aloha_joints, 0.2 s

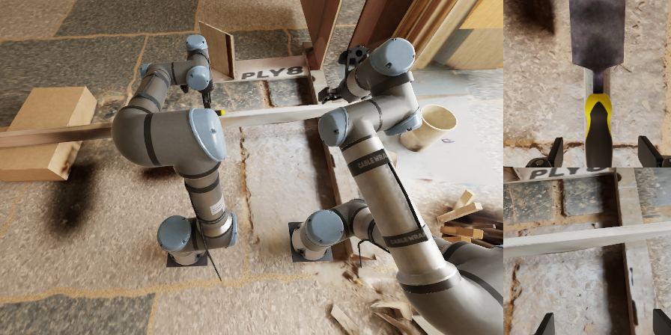R joints -71 -53 -113 -77 81 16, 374 -305 492, 49 1 -87, 1 -100 0, 88. L joints -85 -104 -94 -72 90 -90, 583 169 264, 0 0 -100, 100 8 0, 69. Camera -198 2 1060, 49 -2 -87, -4 -100 0
[-1.484, -1.817, -1.644, -1.261, 1.572, -1.570, 0.79, -1.240, -0.926, -1.967, -1.336, 1.421, 0.280, 1.00]

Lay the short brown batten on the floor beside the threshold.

[-1.484, -1.787, -1.565, -1.365, 1.572, -1.570, 0.80, -1.240, -0.926, -1.967, -1.336, 1.421, 0.280, 1.00]
